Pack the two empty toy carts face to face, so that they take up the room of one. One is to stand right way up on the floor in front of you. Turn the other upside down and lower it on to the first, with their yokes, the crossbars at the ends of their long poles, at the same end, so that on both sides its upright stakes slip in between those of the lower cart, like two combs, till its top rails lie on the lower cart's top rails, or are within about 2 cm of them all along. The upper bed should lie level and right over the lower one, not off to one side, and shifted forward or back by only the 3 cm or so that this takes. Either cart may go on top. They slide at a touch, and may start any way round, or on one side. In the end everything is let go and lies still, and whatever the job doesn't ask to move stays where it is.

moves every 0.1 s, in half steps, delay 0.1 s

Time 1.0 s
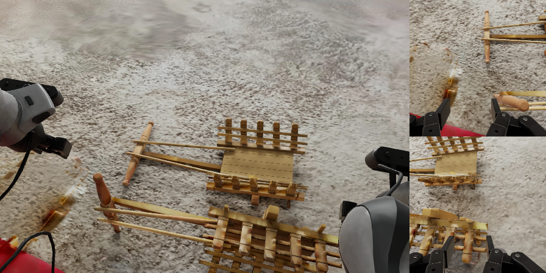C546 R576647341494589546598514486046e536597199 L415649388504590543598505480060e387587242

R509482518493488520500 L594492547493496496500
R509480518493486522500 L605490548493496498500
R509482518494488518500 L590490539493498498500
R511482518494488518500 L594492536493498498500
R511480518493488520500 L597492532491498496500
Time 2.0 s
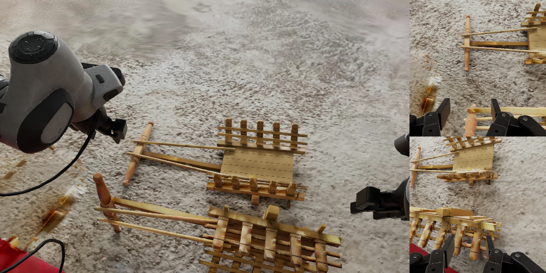C546 R579644344472588539594533494046e547589209 L444648398504593538598504480060e394577263

R512480516496488517500 L587492509490498500500
R513480517494488518500 L588492507490498500500
R513480517494488518500 L590492504490496500500
R513478519495488520500 L599490500490496502500
R513480517496490517500 L581490501492496502500
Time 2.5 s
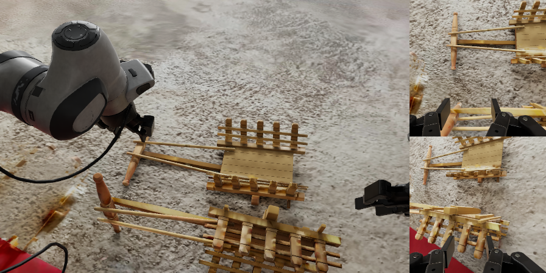C546 R581642345462585536591542497046e552586214 L459647399504594533598502480060e397575272

R513480517496490517500 L584490498493496504500
R513480517496488517500 L585490495491496504500
R515478517495488520500 L595490491491496504500
R514480515496490516500 L579490493493496504500
R515480517496490516500 L582490490493496504500
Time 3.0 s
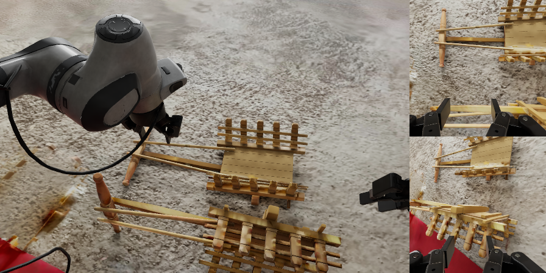C546 R582641347452582532586551499046e556583220 L474647396503596529598503481060e401574280

R513480517496488516500 L583490487493496504500
R513478517496488517500 L594490481493496504500
R515482517497490513500 L579490485492498502500
R515482517497490513500 L580490482492498502500
R514480515497490513500 L582490480492496502500
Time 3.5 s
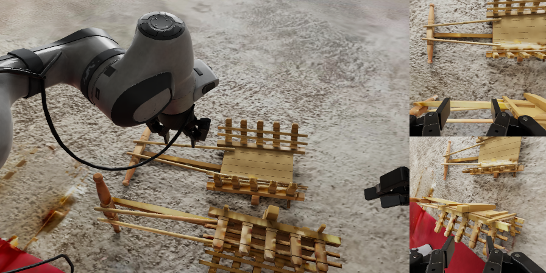C546 R584639348444578528582558502046e559581227 L488646392502597526598503481060e404574288

R514480515496490516500 L590488473493496504500
R514482515497492513500 L577490479495496503500
R514482515497492513500 L578490474495496503500
R512482516497492513500 L580490472493496504500
R514480515497490513500 L589488468493496504500
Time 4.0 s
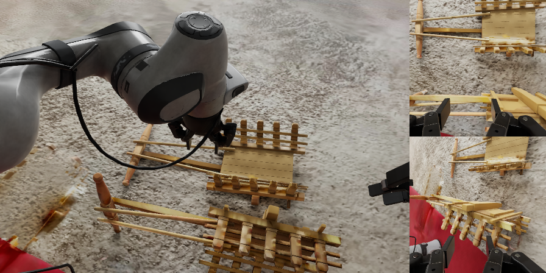C546 R585638349437574525577564503046e561579234 L501645387501597522598503481060e407575296

R514482515499492511500 L574490475494496501500
R514482515499492511500 L577490470494496501500
R512482516499492511500 L577490469494496501500
R512482516497492511500 L585488460493496504500
R512484514498492509500 L572488468495496503500
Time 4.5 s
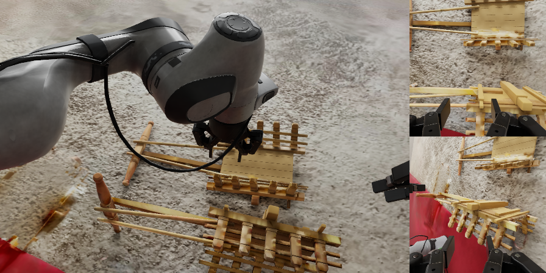C546 R586636350432570522572569504046e562578240 L514645380500598519598503481060e412578303

R512486514498494507500 L576490465495496503500
R512484514498494507500 L577492462494496501500
R512484514498494509500 L584492456494496501500
R511484512500494506500 L570492466494496501500
R511486512499494504500 L571496464494496501500
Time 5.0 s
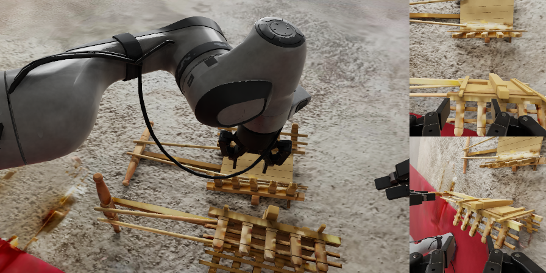C546 R587635351428566519568573505046e563577246 L527644371499599516598504481060e418581310

R509488510500494502500 L569498464497496503500
R507488511 L567500465497496503500
R506488509501496504500 L564502466
R506486507 L551500475
R506490507 L538506486
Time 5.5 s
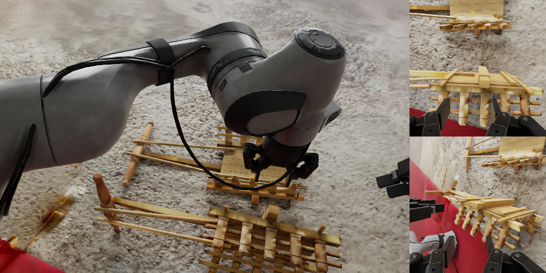C546 R588635351426565517567574506046e562576251 L537646363498599513598504481060e426586315

R505494505 L526510496498496500500
R503498503 L518514500
L515514500
L515512500
L516510498
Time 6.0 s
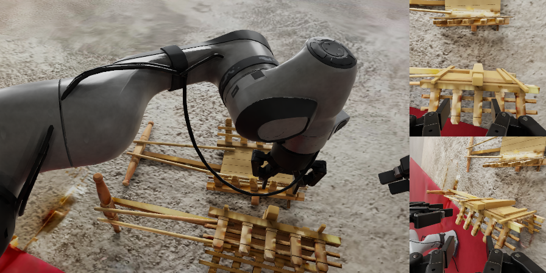C546 R589634352426565516567574506046e561576255 L540649362498599511598504481060e429588316

L518510498
L518510500
L517506502
R496500499 L516502504
R496500499 L514498505
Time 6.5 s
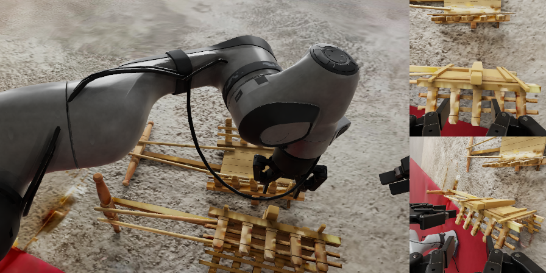C546 R589634352426565516567574506046e561576255 L541652361497599510598505482060e430589317

R496500499 L514496505
R496500499 L513496503
R496500499 L511498501
R496500499 L507498502
R496500499 L503498503
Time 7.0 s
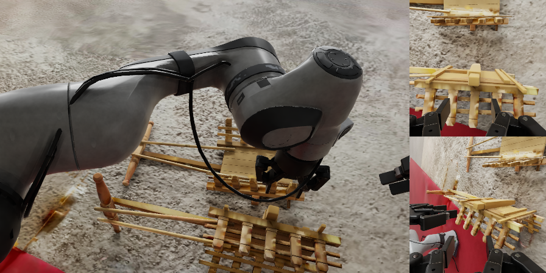C546 R589634352426565516566574506046e561576255 L543651361498599512598504483060e430589317

R496500499 L501500504
hold
hold
hold
hold
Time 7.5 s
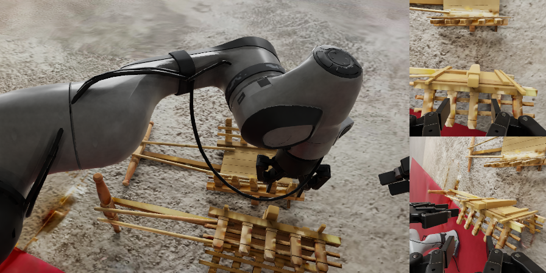C546 R588634352425564516566575507046e562576254 L543651361498599512598504483060e430590317

hold
hold
R504502501
R504502501
R504502501
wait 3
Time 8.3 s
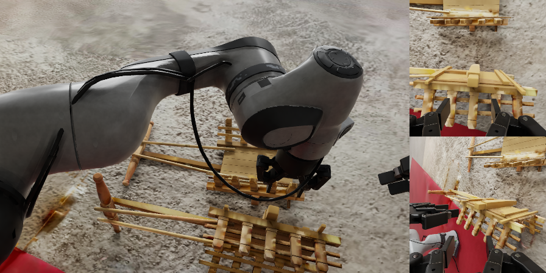C546 R588634352425564517566575507046e562576254 L543651361498599512598504483060e430590317

hold
L499528504
L498558509
L499578511
L497596511
L495600512
L492592510
L490578509
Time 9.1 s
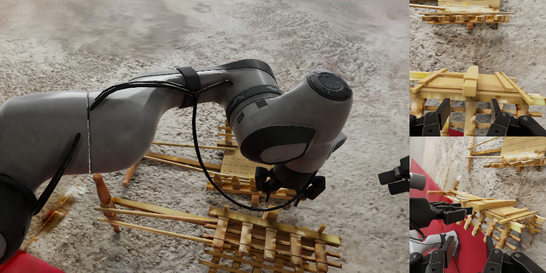C546 R588634352425564517566575506046e562576254 L544665363498599512598504482060e431591319

L488564509
L489550507
L489540507
L489530505
L491526504
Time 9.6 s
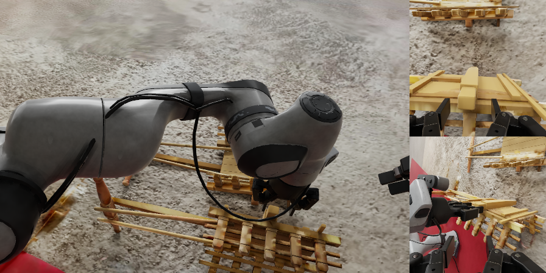C546 R589634352425564517566575506046e562576254 L544675364498599511598504482060e432592321

L491524504
L491526506
L491526506
L491526506
L491524504
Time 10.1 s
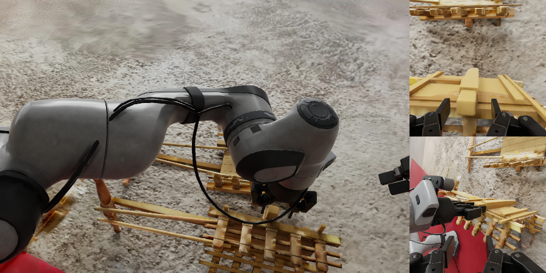C546 R589634352425564517566575506046e562576254 L543678365498599512598504482060e432592321

L493518504502496500460
L492512502502496500460
L492510502502496500460
L492508502502498500460
L492508502502498500461
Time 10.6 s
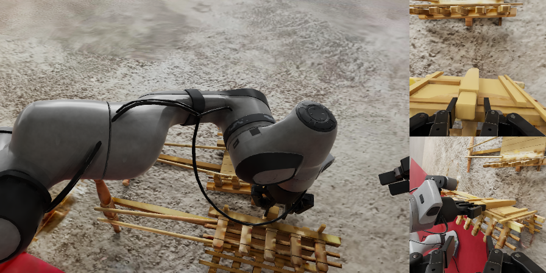C546 R589634352425565517566575506046e562576254 L543680366497599512598505482035e432593321

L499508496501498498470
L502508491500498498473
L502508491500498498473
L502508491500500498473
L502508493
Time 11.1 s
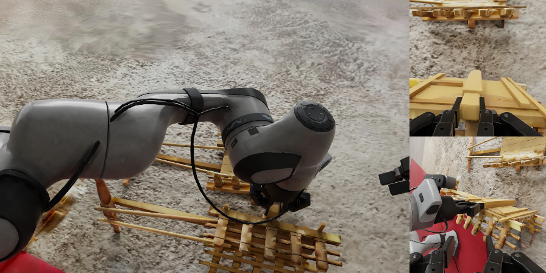C546 R589634352426565517566575506046e562576254 L542680366497599513598505483027e431592321

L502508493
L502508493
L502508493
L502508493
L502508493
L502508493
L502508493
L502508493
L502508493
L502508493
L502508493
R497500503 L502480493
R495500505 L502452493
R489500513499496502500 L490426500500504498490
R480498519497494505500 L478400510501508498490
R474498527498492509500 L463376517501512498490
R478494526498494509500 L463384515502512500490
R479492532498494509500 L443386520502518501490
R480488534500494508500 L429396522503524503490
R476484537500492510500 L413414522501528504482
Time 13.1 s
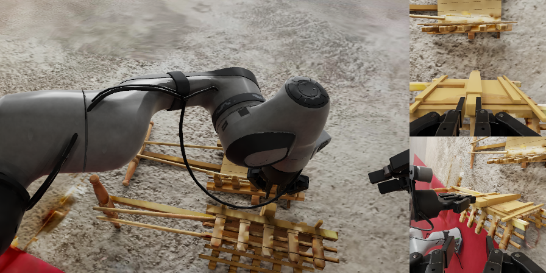C546 R584635354423562512563577506046e560576260 L540666371502599516598502478013e427588318

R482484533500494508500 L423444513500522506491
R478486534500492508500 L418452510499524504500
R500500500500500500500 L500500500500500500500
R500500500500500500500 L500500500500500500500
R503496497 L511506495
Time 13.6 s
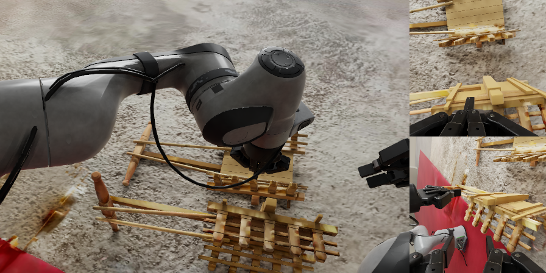C546 R581636357420560508561579507046e557576268 L531657377503598519595503470000e420583314

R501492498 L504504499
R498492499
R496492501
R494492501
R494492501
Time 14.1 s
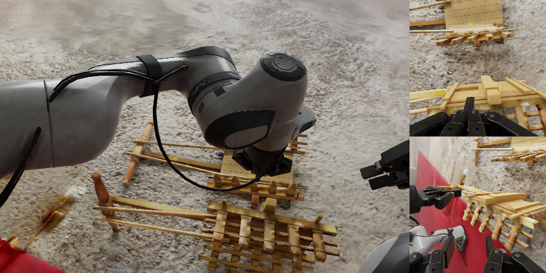C546 R582636357421560509561579506046e557576268 L532658376503598519596503471000e421584314

R496492501
R498492500
R498494500
R500498500
hold
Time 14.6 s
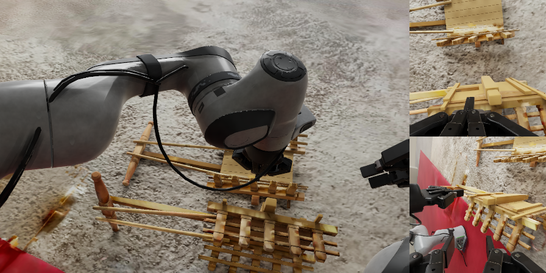C546 R581635357420560509560579508046e558576266 L532658376503598519596503470000e421584314

hold
hold
hold
hold
hold
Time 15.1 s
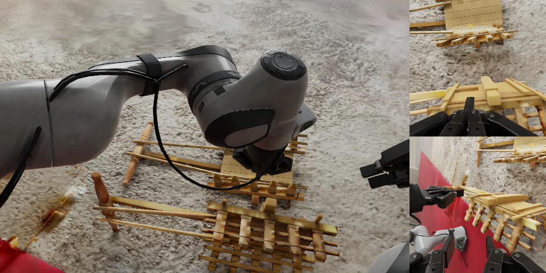C546 R581635357420559510560580508046e558576266 L532658376503598519596503471000e421584314

hold
hold
hold
hold
hold
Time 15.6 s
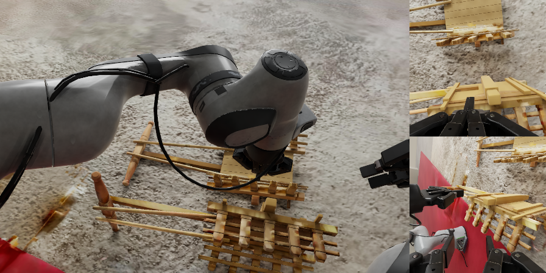C546 R581635357420559510560580507046e558576266 L532658376503598519596503470000e421584314

hold
L515510494499496502540
L530522486495492503540
L547534480493488504540
L560542477489486505540
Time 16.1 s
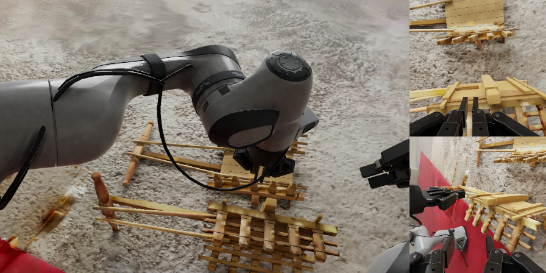C546 R581635357420559510560580507046e558576266 L533658376501598518596504471011e422584315

L559542481491486504540
L557536488491486504534
L539554501494488501525
L523570511496492501516
L512558514500494500507
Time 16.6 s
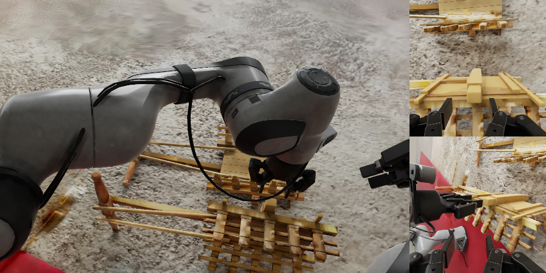C546 R581635357420559510560580507046e558576266 L541667371497599512597506478058e431592321

L508562516
L510560516503498495500
L507560513505498495500
L504558509505498495500
L504552507505498495500
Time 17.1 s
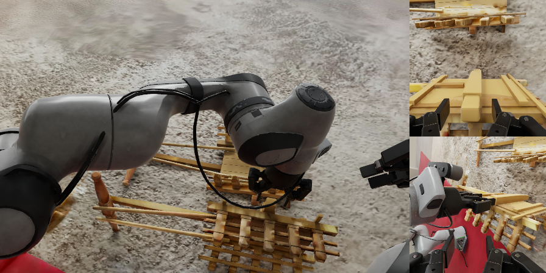C546 R581635357420559510560580507046e558576266 L542679373495599510598507479061e433596325

L503544505505500495500
L503534505505500495500
L501526504505498495500
L501522504505498495500
L500522502505498495500
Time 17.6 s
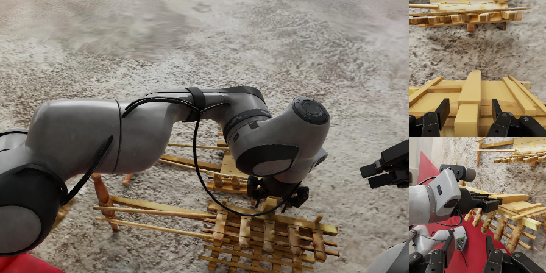C546 R581635357420559510560580507046e558576266 L542685373495599510597507479061e434597326

L500522502505498497500
L500520502505498497500
L501518504505498495500
L503514505505498495500
L503512505505498495460
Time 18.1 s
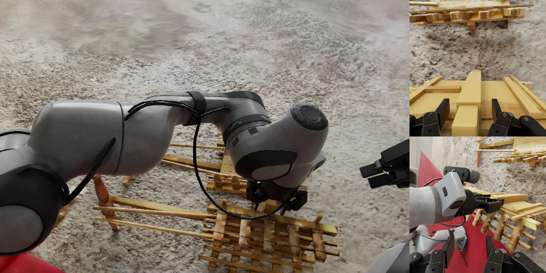C546 R581635357420559510560580507046e558576266 L542688373495599510597507479061e434597326

L503508505505498495460
L503506505505498495460
L503506505505498495460
L503506505505498495460
L506506500503500495467
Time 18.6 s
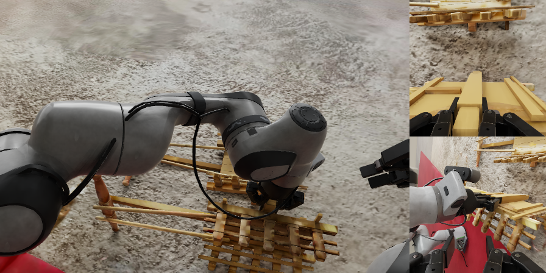C546 R581635357420559509560580507046e558576266 L541689374495599511598507479033e434597326

L506506499503500495467
L506506499503500495467
L506506499
L506506499
L506506499
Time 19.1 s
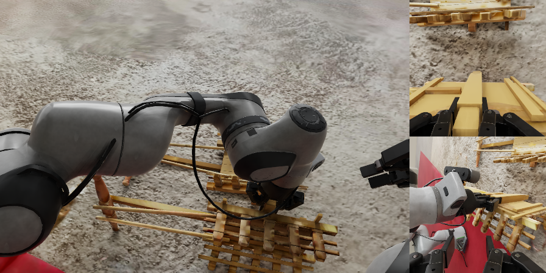C546 R581635357420560510560580507046e558576266 L541689373495599511598507479033e434597326

L506506500
L506506500
L506506500
L506506500
L506506500
L506506500
L506506500
L506506500
L506506500
L506496500
L506488500
L506474500
L506460500
L506444500
L506430500
L506430500
L502434500
L498440499
L493446498
L493450498
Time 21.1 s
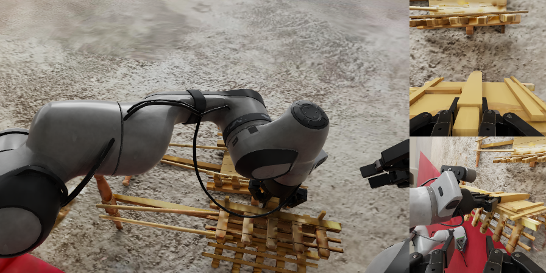C546 R581635357420560510560579507046e558576266 L543686374497599512598506479033e434596325

L493450496
L491454498
L489464499
L489480499
L494498500
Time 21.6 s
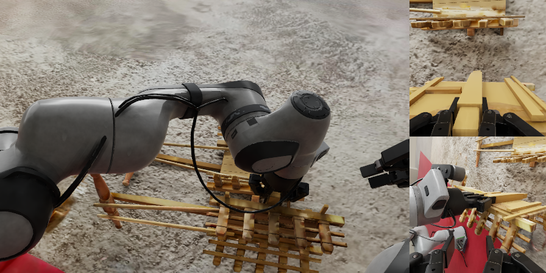C546 R581635357420560510560579507046e558576266 L542679373498599512598505481033e433594323

L498510500
L500516502
L502514501
L504512499
L506510499
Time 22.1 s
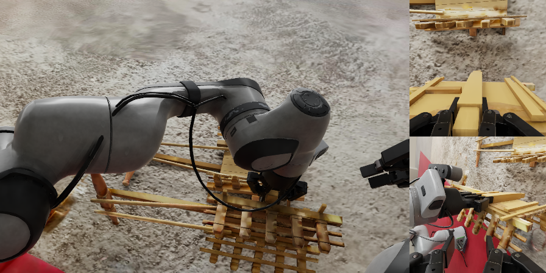C546 R581635357420560510560579507046e558576266 L541679374496599512598506480033e432594323

L506506499
L506502500
L506498500
L506496500
L506496500
R496498501 L506478500
R494496501 L506460500
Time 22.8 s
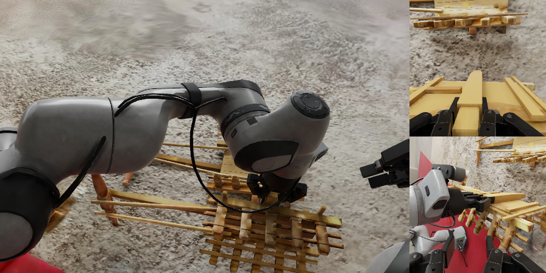C546 R581635357420560509560579507046e558576266 L541680373496599512598506479033e433594323

R486490503499496504500 L482440502501506498490
R479484507498494509500e487502532 L457426500502514500490
R482486509500496506500 L448438499502512501490
R482490517500496506500 L421444497505518503490
R479492522498496509500e483506548 L401454492505522505490
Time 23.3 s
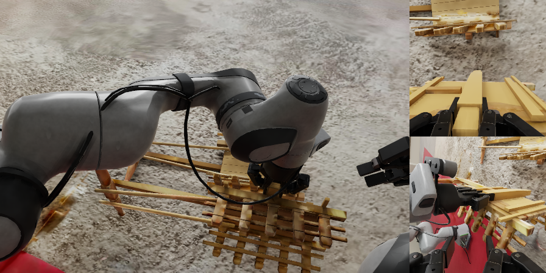C546 R579633357418558506558581508046e557576268 L541671374501599513597503474033e430591321

R477490522499496511500 L396464489505524505490
R475492525498494509500 L388464489509528502490
R471494526498494509500 L386462489510532500490
R473494525500496506500 L398468488510528500490
R470496528500496506500 L394464487512530499490
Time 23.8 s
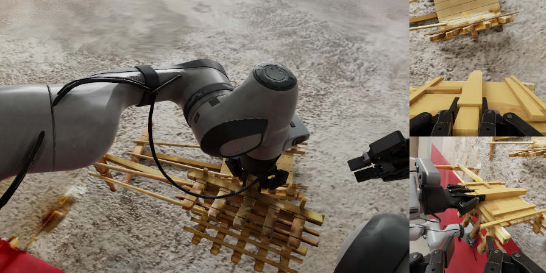C546 R574632359415553502553585509046e555577274 L528664373502599514591504458033e419582312

R464494530500494508500 L393462485512534499490
R471494524500496508500 L415470488510526498490
R466498527500496508500 L413466491512528497490
R460500531500494508500 L414462493514532497490
R451502535499494511500 L413458491513538495490
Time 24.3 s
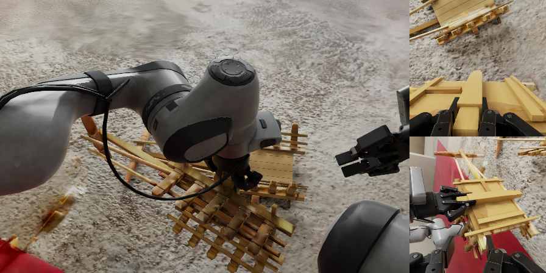C546 R568631362413549499548587510046e553578279 L515658370507599516580504440033e409576296

R446504538499492511500 L413452491513540493490
R442510541499494511500 L421448489515540492490
R442512541499494511500 L429446487514540490490
R440514542499494511500 L444446483514542490490
R440514540499494511500 L456448480512542491490
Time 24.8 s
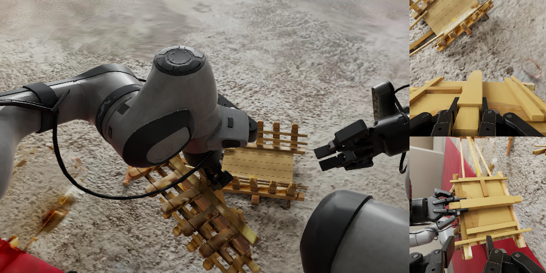C546 R558633367410543493542590511046e551579285 L504650367515598516562504421033e401574281

R438516542499494511500 L472450480512542489490
R436518543500494510500 L483452480510542489490
R433522544500494510500 L493452479507542488490
R432522542500494510500 L501452481507542488490
R448516531500496508500 L501464487506530492490
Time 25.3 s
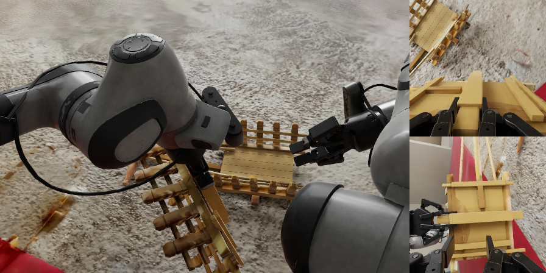C546 R548636373408537489536592512046e548582291 L501642362523596515540505408033e394575273

R453514526500498506500 L504470491504524493490
R456510521 L506474492503520495490
R457508519501500506500 L509476494501518496490
R459506516 L507476496501514496490
R462508514e497494488 L506476499501510496490
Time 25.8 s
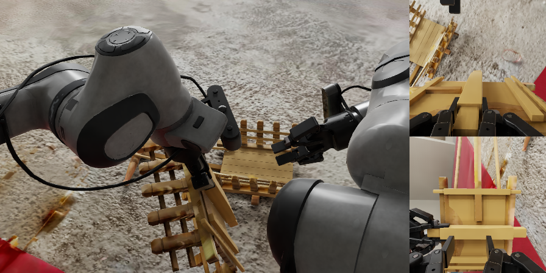C546 R540640377407534485533594512046e545584295 L503637359529595513523506403033e391575272

R466508513 L505478503499506496490
R469506510501506504500 L503480503
R471502507501506504500 L501480506499502496490
R472500505503506503500 L501480506
R470500505503508503500 L501480506499504496490
